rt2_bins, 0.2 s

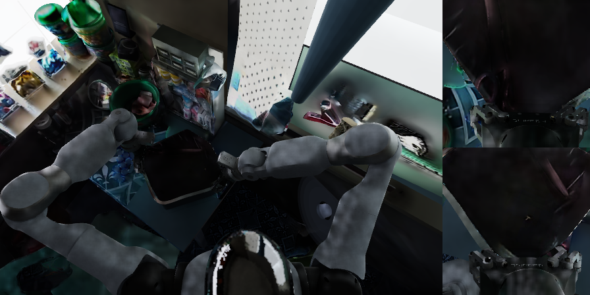R 392 79 133, 16 45 -88, 94 -35 0, 95. L 457 345 139, -1 -8 -100, -99 14 0, 99. Camera -3 34 1269, 42 1 -91, 0 -100 -1

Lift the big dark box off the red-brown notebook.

0 123 132 128 128 128 131 23 121 133 128 127 128 131 21
